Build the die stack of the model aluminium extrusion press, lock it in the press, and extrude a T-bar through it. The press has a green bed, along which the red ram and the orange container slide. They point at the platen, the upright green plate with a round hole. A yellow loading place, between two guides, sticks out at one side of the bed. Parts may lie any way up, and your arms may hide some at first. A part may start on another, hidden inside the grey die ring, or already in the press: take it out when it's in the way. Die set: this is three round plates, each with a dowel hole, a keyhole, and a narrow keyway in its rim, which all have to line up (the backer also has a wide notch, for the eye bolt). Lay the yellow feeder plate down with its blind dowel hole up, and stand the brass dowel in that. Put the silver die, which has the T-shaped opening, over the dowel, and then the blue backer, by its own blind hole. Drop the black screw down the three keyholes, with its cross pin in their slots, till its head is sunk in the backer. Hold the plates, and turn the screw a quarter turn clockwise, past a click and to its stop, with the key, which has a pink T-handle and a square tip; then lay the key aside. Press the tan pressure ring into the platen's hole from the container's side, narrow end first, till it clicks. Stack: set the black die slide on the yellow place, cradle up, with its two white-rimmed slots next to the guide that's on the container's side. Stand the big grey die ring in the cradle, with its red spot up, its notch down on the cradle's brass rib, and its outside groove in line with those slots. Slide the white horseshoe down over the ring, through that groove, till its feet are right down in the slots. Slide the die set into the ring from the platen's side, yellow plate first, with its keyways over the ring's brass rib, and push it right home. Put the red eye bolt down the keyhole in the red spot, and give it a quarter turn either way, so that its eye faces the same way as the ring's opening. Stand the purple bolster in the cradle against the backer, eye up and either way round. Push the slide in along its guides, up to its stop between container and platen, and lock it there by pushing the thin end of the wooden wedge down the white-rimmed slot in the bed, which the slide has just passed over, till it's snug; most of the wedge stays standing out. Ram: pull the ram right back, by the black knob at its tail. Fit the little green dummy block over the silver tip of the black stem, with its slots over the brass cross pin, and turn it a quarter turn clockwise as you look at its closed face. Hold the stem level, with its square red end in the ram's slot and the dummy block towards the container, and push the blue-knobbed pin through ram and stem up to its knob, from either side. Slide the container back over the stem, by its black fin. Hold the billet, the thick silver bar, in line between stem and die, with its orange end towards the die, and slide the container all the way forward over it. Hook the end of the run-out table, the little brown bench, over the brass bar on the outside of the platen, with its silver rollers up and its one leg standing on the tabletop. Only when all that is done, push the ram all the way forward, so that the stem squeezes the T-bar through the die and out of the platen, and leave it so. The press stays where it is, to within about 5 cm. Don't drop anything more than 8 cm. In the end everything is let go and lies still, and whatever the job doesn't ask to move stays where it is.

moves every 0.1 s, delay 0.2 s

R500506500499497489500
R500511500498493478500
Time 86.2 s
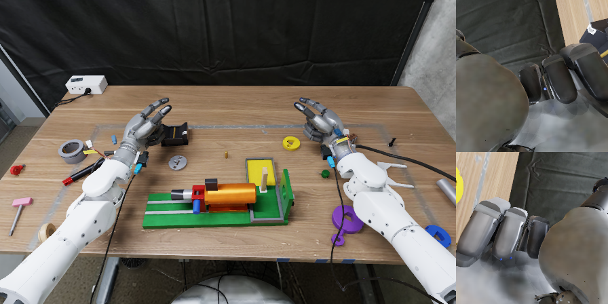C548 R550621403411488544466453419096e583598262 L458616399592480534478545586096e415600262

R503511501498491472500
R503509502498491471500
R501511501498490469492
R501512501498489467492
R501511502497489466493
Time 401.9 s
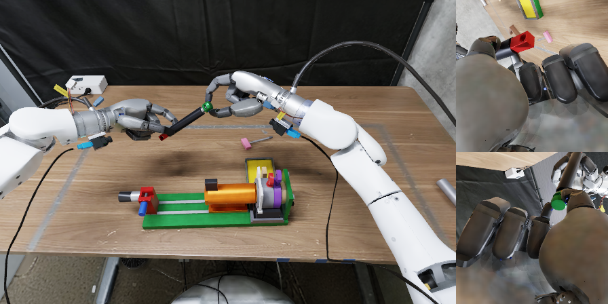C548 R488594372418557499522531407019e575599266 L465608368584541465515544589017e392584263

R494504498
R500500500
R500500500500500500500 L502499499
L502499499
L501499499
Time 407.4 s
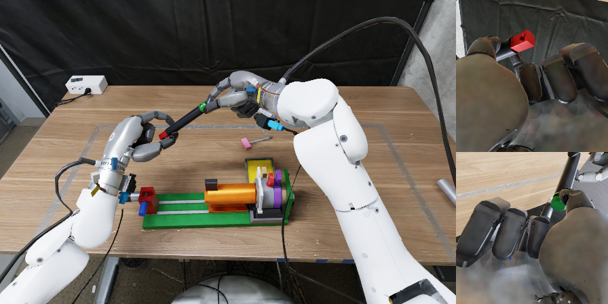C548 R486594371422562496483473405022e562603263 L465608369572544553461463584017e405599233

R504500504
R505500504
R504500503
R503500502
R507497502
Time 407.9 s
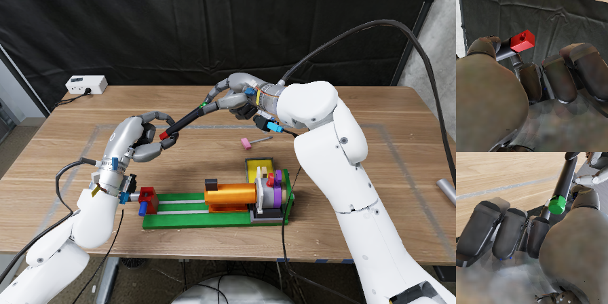C548 R486594370421562495484473405042e562603263 L465608369573545552461463585017e405599233

R511494502
R518489504
R524485505
R518489505
R508495503
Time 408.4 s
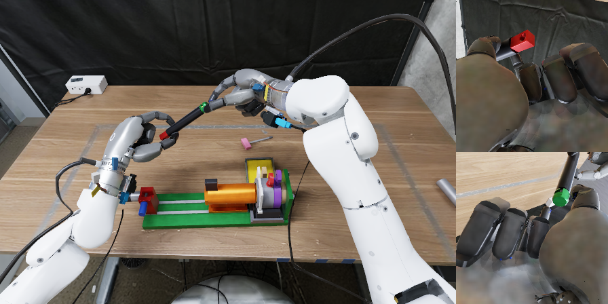C548 R490592371421561495484472405042e564603263 L465608369573545552461463585017e405599233

hold
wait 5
L505499497493502508500
L511499494487503517500
L514494491486504522500
L515494491485505522500
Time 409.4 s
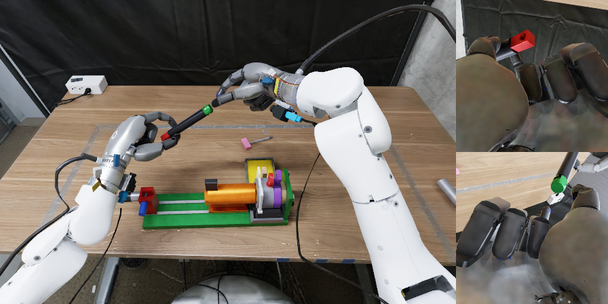C548 R494590372421562496483473405042e566602265 L467609368569554548466467588017e403597233

R499504496503496491500 L516492492485505523500
R498509492506492483500 L517490493485504524500
R498510489509488477500 L518489494486505522500
R498512487510486474500 L518488495487505520500
R498512488511486473494 L515489498489504520500
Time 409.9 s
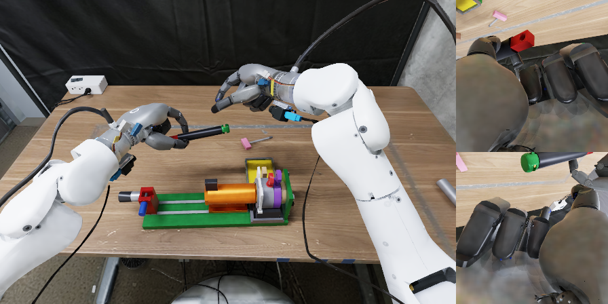C548 R493592370432573494487479403042e570600268 L474610363542589521483485597017e395591243

R497512488510486473494 L516488499489504519500
R497511488509487475500 L511489502494503511500
R497509489510488477500 L507490505500502503500
R497505494506493486500e512482516 L500498504
R498501498502497495500e508489510 L498502501
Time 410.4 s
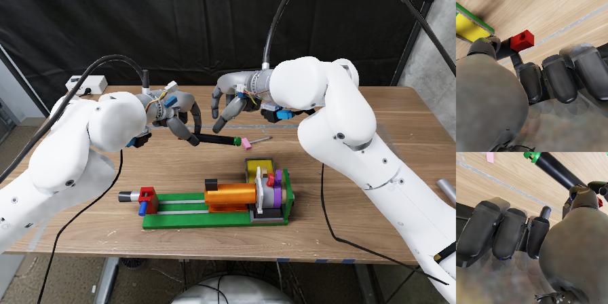C548 R492599363473596496505497400038e581591277 L480606360516599502492499600017e395584268

R501498503 L498502501
R500498502 L498501501
L498501501
hold
hold
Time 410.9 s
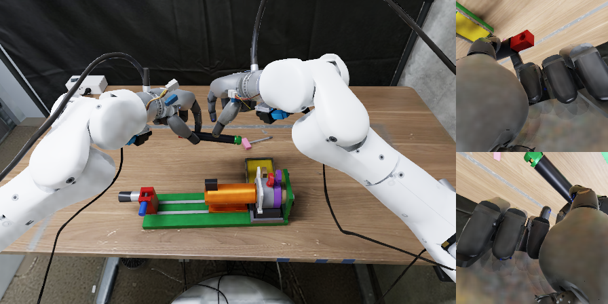C548 R492600362482598498509500400038e583587281 L480606361515599502492499600017e395584269

R499506500
R498512499502502500500
R498512498
R496512495
R497510498e503499499
R498509498500501500500e503498500
R500508499
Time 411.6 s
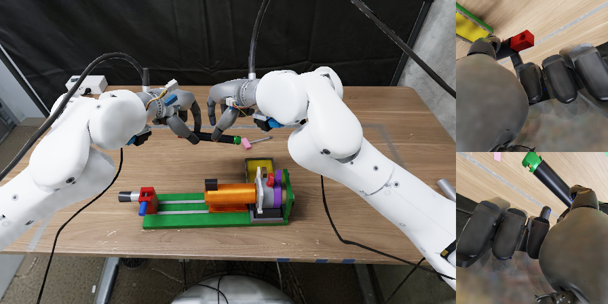C548 R491604362481598501507502400038e583589279 L480606361515599502492499600017e395584269

R499506500
R499507500
R500509499
R499509499
R499507499
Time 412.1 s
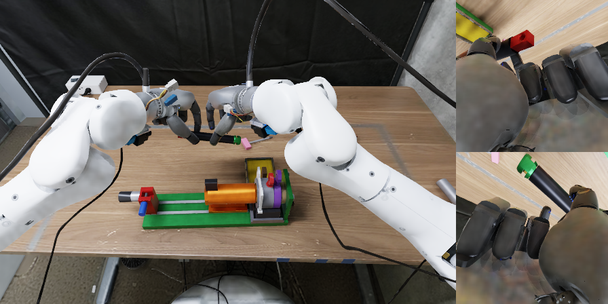C548 R490607362482598501506503400038e584589278 L480606361515599502492499600017e395584269

R500505500500500500473
R500502500500500500473
R500502499500500500492
R500502499499500500494
R500501499499500500494
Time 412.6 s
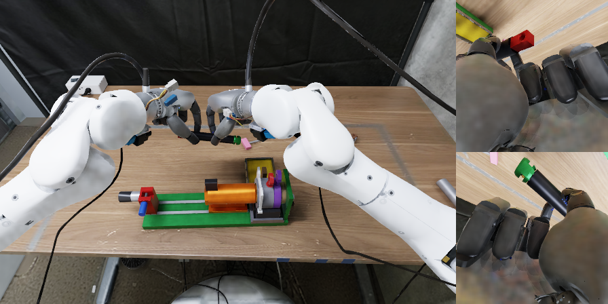C548 R490609362482598502507503400018e584590277 L480606361515599502492499600017e395584269

R501501499500500500494
hold
hold
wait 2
L500499500501500500521
L500499500501500500521
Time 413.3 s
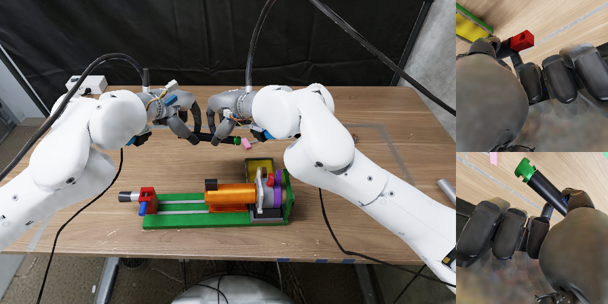C548 R490609362482598502506503400018e584590277 L480607361515599502492499600017e395584269

L501500499500500499511
R499498501 L502503498
R499498501 L501502499
R499498501
R499498501
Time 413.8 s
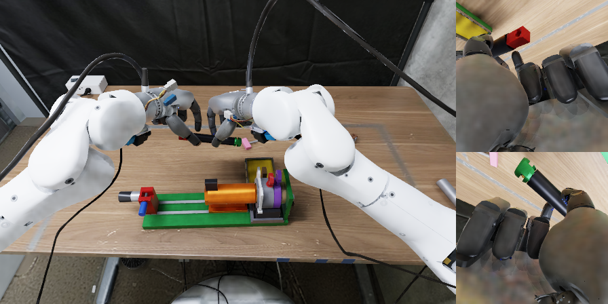C548 R490610361482598501506502400018e584590277 L480606361516599503491498600034e395583269

L500494499
L498487499
L497475500
L495467501
L496476502
L498489503
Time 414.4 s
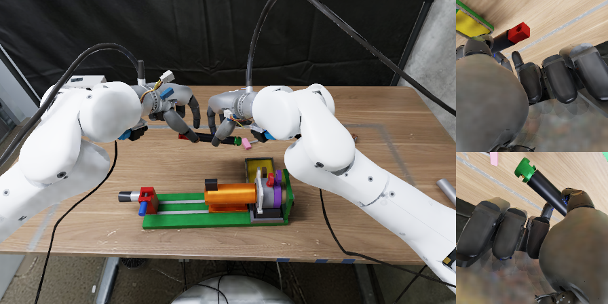C548 R490609362482598501506503400018e584590277 L479601360516599501492500600034e394582270

hold
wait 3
L492498492504509505500
L486496484508519510500
L476502479511524514500
L473509477512526515500
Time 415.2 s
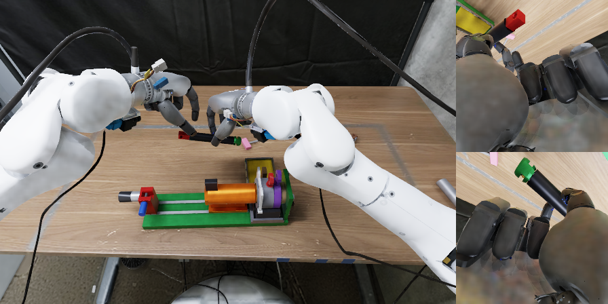C548 R490609362482598502507503400018e584590277 L478596359513599505502495600034e390577268

L470518474512527516500
L469523474511527516500
R491487508500500498490 L470528472510527517500e490480466
R482474516500501496490 L471530472511527517500e498502472
R469470514501501494490 L474529473510527514500
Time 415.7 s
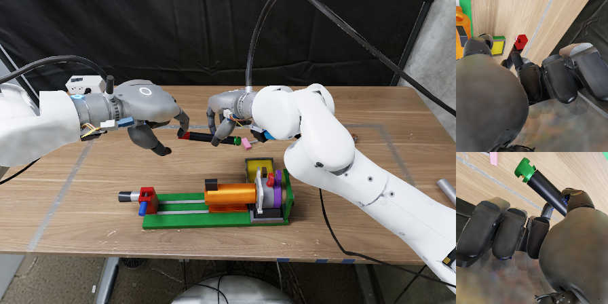C548 R490609362483598501506502400018e582589279 L467599347496596528552479582034e375558250

R461475507502502493490 L475528473509527513500
R456500487501501491490 L475530474510527514500e504515486
R457520473501501490490e463484521 L476531474511527514500e506521486
R467536464499500491490e474491511 L481530476510525511500
R478537466500500492490 L483530476509525511500
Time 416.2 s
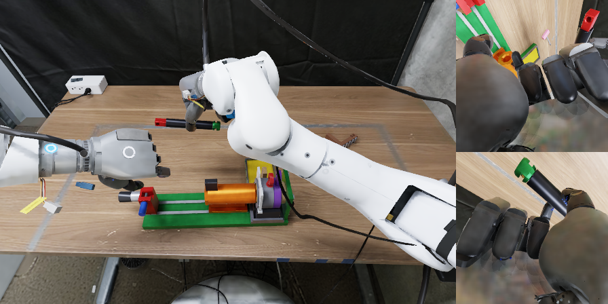C548 R475603364495600503501503400018e567583292 L454614334491585552591486540034e374559240

R487539468500501494490 L487532476507522509500
R490544464499500495490 L490533477506518508500
R495546464498500496490 L495522485502510504500
R497544465498500497490 L501509490499503501500
R499527478 L499501499e502507498
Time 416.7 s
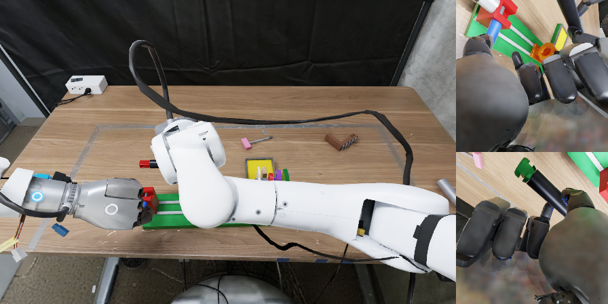C548 R466620349506600504500504400018e558585291 L446629326499574568600499502034e375561234

R499513490 Le502508498
L502499500
hold
hold
hold
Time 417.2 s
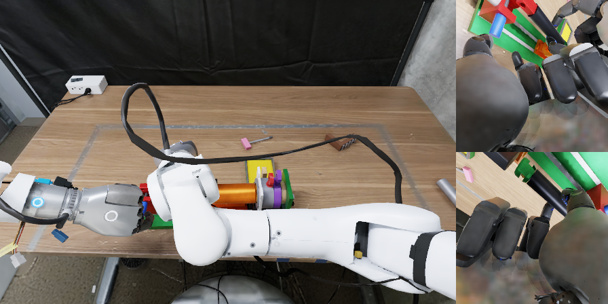C548 R466629342508600503501503400018e556589287 L446630324500574567600500500034e375562233

hold
hold
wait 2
L499507506
L499513511
L497514512
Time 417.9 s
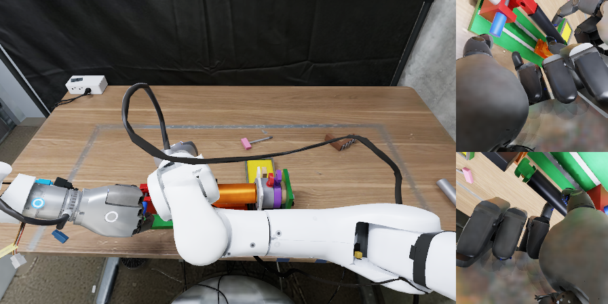C548 R466629342508600503500503400018e556589287 L446630324500574567600500500034e375562234

L498511511
L498509509
L498507508
L498506507e503508506
L498504505e503508503
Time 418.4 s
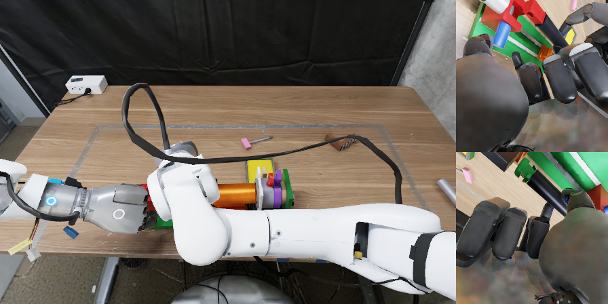C548 R466629342508600503500503400018e556589287 L446636329500574567600500500034e376563238

L499503504
L499505505
L498506506
L499504505
L499502503500500500472
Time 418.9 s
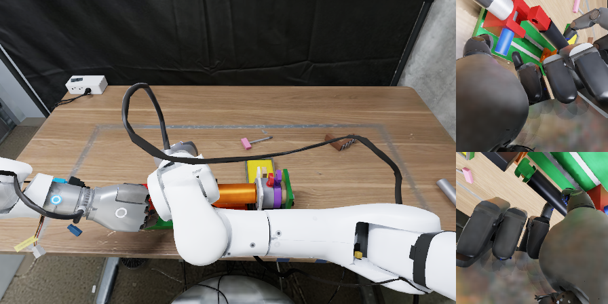C548 R466629342508600503500503400018e556589287 L446639331500574567600500500034e377565240

L499501502500500500472
L498500501500500500494
L498500501
L498500501
L498500501
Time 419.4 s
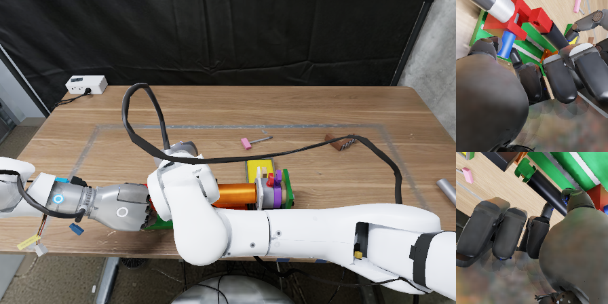C548 R466629342508600503500503400018e556589287 L446639332500574567600500500013e377566241

L498500501500500500504
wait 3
L499500499
L499500497
L500500494
L500500492
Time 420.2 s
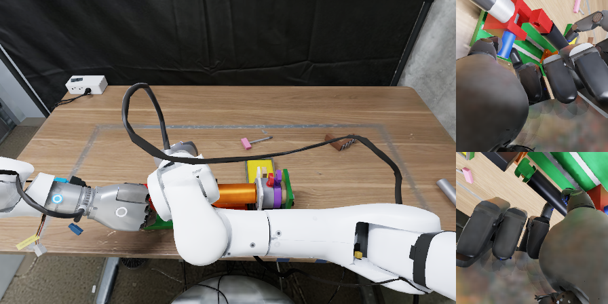C548 R466629342508600503500503400018e556589287 L445639331501574567600500500013e377566240

L500501494
L500501494
L500500493
L500500494
L500501494
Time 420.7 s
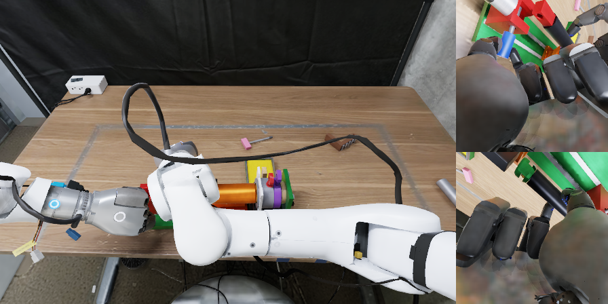C548 R466629342508600503500503400018e556589287 L445639329501574567600500500013e376565238

L500501493
L500501494
L500500494
L500500493
L500501494
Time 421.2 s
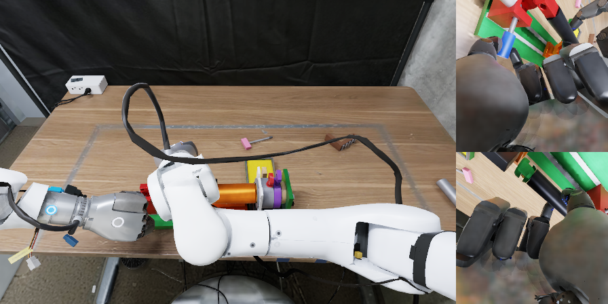C548 R466629342508600503500503400018e556589287 L445639326501574567600500499013e376564235

L500501497
hold
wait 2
R500502499 L501501497
R500505499 L502501496
R500507499500501499490 L502501496
